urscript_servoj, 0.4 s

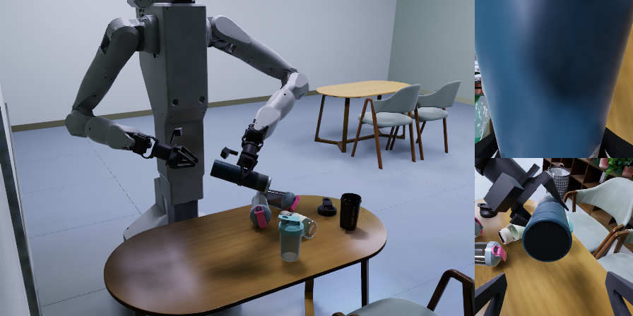R joints 21 -28 8 118 -3 -9 41, 420 -103 358, 52 80 -32, 86 -49 15, 86. L joints 33 52 -74 -108 -17 18 10, 515 50 296, 59 -58 -56, -63 10 -77, 66. Torso joints -197. Base. Head 0 64. Camera 1843 -678 932, -83 44 -34, 47 88 0
servoj([0.3742, -0.4880, 0.1335, 2.0622, -0.0574, -0.1610, 0.7203]) # right
rq_move(10) # right
servoj([0.5782, 0.9012, -1.2932, -1.8791, -0.2937, 0.3119, 0.1729]) # left
rq_move(69) # left
set_torso([-0.197])
set_base([0.000, 0.000, 0.0000])
set_head([0.0000, 1.1255])

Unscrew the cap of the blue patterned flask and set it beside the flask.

servoj([0.3689, -0.4880, 0.1428, 2.0622, -0.0542, -0.1635, 0.7204]) # right
rq_move(6) # right
servoj([0.5796, 0.9025, -1.2924, -1.8798, -0.2947, 0.3097, 0.1710]) # left
rq_move(184) # left
set_base([0.000, 0.000, 0.0002])
